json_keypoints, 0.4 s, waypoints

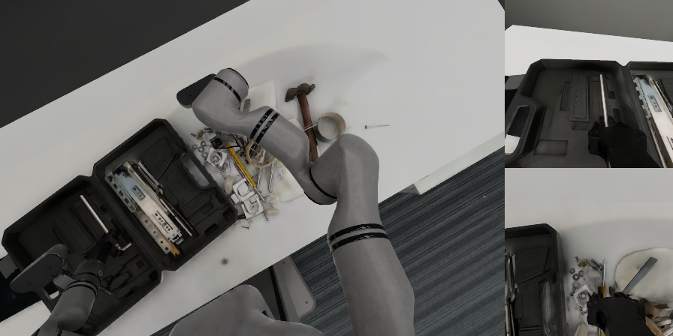R 391 -198 27, 1 8 -100, 8 -99 -8, 23. L 315 218 38, 45 7 -89, 17 -99 0, 18. Camera 246 -192 706, 6 -5 -100, -49 -87 1
{"right": {"points": [390.2, -208.2, 146.3, 389.0, -177.0, 28.5, 392.6, -219.9, 25.0]}, "left": {"points": [260.7, 209.4, 145.1, 318.1, 199.6, 38.5, 311.7, 237.0, 38.4]}}

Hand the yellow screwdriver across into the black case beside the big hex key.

{"right": {"points": [389.7, -207.1, 132.3, 388.8, -182.4, 14.0, 391.4, -210.8, 11.5]}, "left": {"points": [274.9, 211.4, 192.5, 326.7, 199.8, 83.2, 320.6, 237.9, 83.1]}}
